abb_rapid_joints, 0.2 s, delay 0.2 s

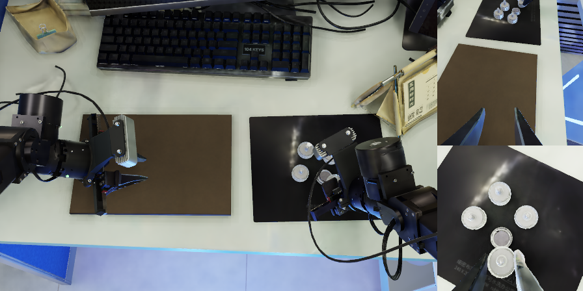R joints 19 82 36 -11 -5 -11, 299 -186 40, 46 26 -85, 50 -87 0, 29. L joints -3 93 52 -32 49 68, 299 157 93, 13 -77 -62, -98 -18 2, 32. Camera 23 -9 861, 38 4 -92, 3 -100 -3
T_ROB_R: MoveAbsJ [18.5,82.2,35.9,-10.7,-4.9,-11.1], vmax, fine, tool0;
T_ROB_R: g_MoveTo 29.2;
T_ROB_L: MoveAbsJ [-3.3,92.5,51.6,-31.8,49.4,67.7], vmax, fine, tool0;
T_ROB_L: g_MoveTo 32.0;

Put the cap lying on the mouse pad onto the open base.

T_ROB_R: MoveAbsJ [18.5,82.4,36.1,-10.9,-5.5,-11.5], vmax, fine, tool0;
T_ROB_R: g_MoveTo 18.6;
T_ROB_L: g_MoveTo 32.5;
